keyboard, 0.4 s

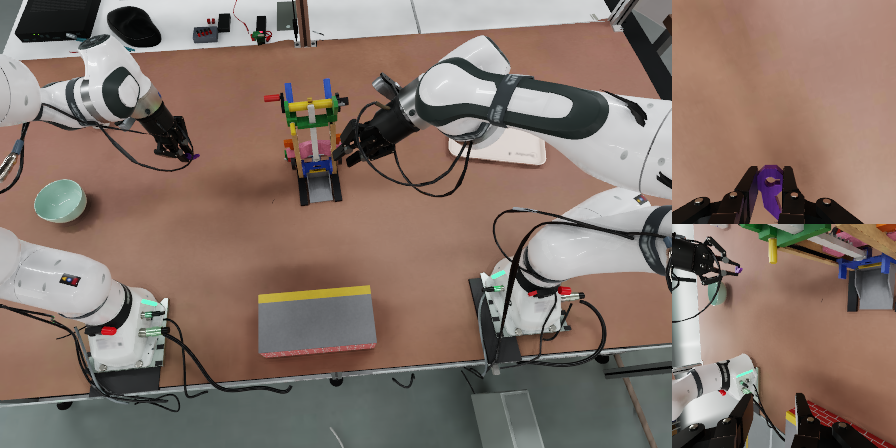R 10 705 486, -71 69 -12, 68 72 11, 40. L -434 898 633, 20 97 -11, 22 7 97, 24. Camera 1050, -1 91 42, 100 1 0

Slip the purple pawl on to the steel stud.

R> a13 f13 s2 e1 L> d79 r25 s35 k5 q13 l6 x24
